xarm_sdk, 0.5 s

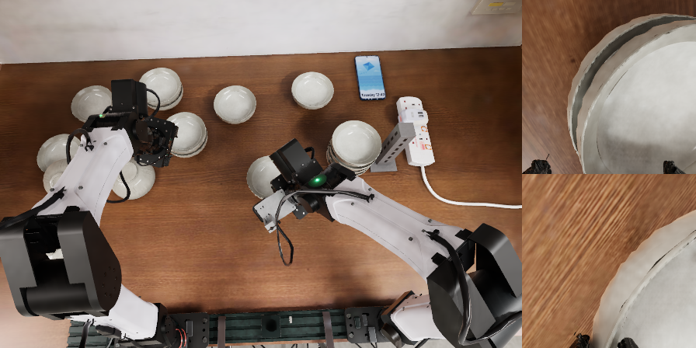R 291 -32 70, 26 22 -94, 75 56 34, 10. L 414 241 103, 34 -12 -93, 88 -30 36, 47. Camera 66 24 793, 36 0 -93, -4 -100 -1
right.set_servo_cartesian([290.8, -31.8, 69.7, 159.9, -1.1, 127.2])
right.set_gripper_position(95)
left.set_servo_cartesian([413.7, 241.2, 103.1, 158.7, 0.1, 71.1])
left.set_gripper_position(428)

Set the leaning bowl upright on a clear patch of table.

right.set_servo_cartesian([292.8, -34.0, 53.4, 160.9, -1.0, 128.1])
right.set_gripper_position(0)
left.set_servo_cartesian([412.9, 238.1, 69.9, 160.1, 0.8, 71.2])
left.set_gripper_position(418)
